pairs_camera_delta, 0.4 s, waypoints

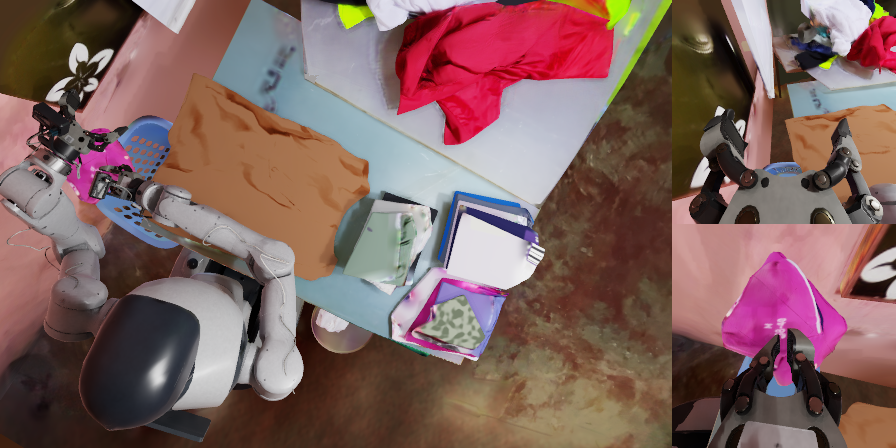R -659 -148 1246, -89 -40 22, 39 -92 -9, 9. L -533 -267 1007, 57 -80 19, 80 59 9, 121. Camera 1419, 2 11 -99

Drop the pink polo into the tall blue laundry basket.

R: position x=+1 y=-2 z=-2 rotation rx=+0.1 ry=-0.5 rz=+0.2 grip=-9
